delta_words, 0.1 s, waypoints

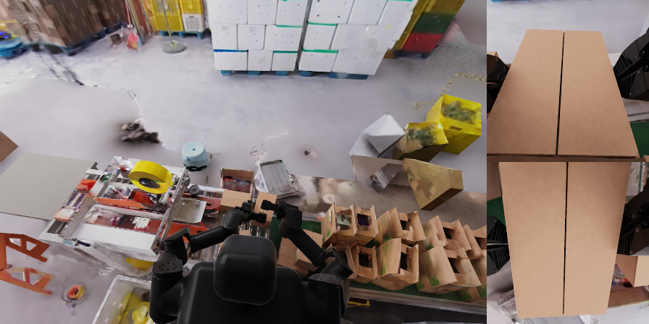R 205 1181 582, -10 90 42, 25 -38 89, 0. L 66 1181 620, 33 70 64, -19 71 -68, 0. Camera 1472, 1 78 63, 100 -1 0

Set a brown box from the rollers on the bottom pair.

R left 11 up 8 near 9 ccw 2 tipleft 1 L right 25 up 9 near 20 cw 2 tipright 1
